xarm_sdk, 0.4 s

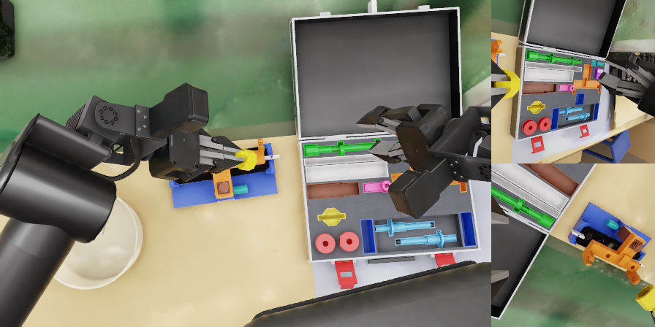R 297 -178 216, 36 45 -82, 79 31 52, 45. L 305 47 240, -21 -74 -64, -98 14 16, 6. Camera 190 50 904, 15 -3 -99, -22 -98 0
right.set_servo_cartesian([297.0, -177.5, 216.3, 147.4, -14.4, 120.4])
right.set_gripper_position(357)
left.set_servo_cartesian([305.4, 46.7, 239.7, 166.2, -48.6, -87.6])
left.set_gripper_position(48)

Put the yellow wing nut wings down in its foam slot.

right.set_servo_cartesian([293.2, -173.8, 249.8, 133.8, -13.1, 134.5])
right.set_gripper_position(360)
left.set_servo_cartesian([314.3, 27.3, 258.1, 147.2, -62.5, -69.2])
left.set_gripper_position(0)
